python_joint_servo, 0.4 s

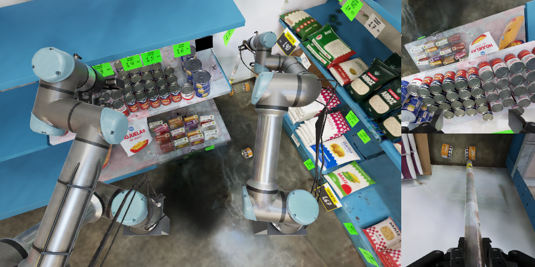R joints 83 -32 64 -162 -73 -22, 952 -203 567, 64 22 -73, -36 93 -3, 28. L joints 73 -127 112 -102 -82 -16, 367 375 932, 47 1 -88, -3 100 0, 88. Camera -148 40 1589, 45 1 -89, 0 -100 -2
right.servo_j([1.450, -0.554, 1.119, -2.831, -1.270, -0.385])
right.gripper.move(0.028)
left.servo_j([1.277, -2.220, 1.963, -1.786, -1.423, -0.279])
left.gripper.move(0.088)

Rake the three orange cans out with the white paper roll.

right.servo_j([1.442, -0.611, 1.196, -2.806, -1.283, -0.409])
right.gripper.move(0.000)
